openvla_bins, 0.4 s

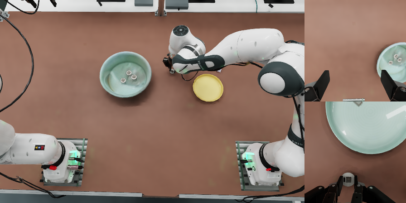R 129 -197 1139, 1 33 94, 92 36 -14, 28. L -475 -425 813, 6 31 95, 100 -2 -5, 89. Camera 1038, -1 -33 -94

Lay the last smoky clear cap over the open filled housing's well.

153 79 128 128 106 71 82 128 128 128 128 128 128 255
